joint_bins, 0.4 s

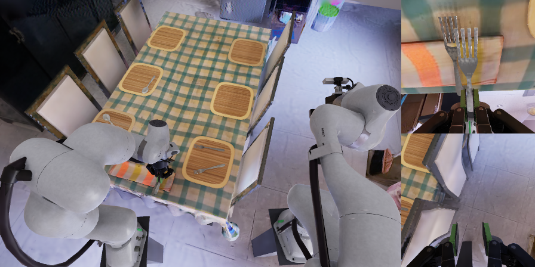R joints -23 -64 9 -160 19 123 -23, 347 -440 388, 48 0 -88, -1 -100 0, 39. L joints -9 -5 -22 -160 -9 134 -3, 235 231 61, -34 11 -93, -33 -94 1, 11. Camera -157 43 1134, 51 -2 -86, -5 -100 -1

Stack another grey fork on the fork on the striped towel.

128 128 128 128 128 128 128 115 131 141 129 128 135 140 126 0
